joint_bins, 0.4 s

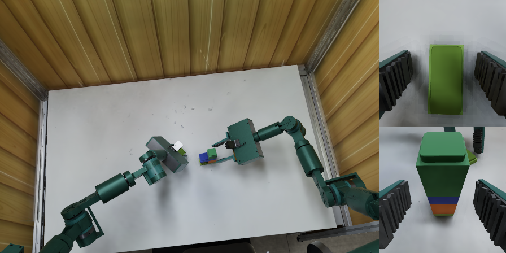R joints -74 83 96 -57 62 82 -104, 407 -95 79, -11 82 -56, 99 12 -1, 58. L joints 50 93 -30 -54 -27 55 -15, 444 56 19, 28 -34 -90, -78 -63 0, 59. Camera 47 33 1385, 35 -2 -94, -11 -99 -2

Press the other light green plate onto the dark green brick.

128 128 128 128 128 129 128 53 128 128 128 128 128 128 128 54
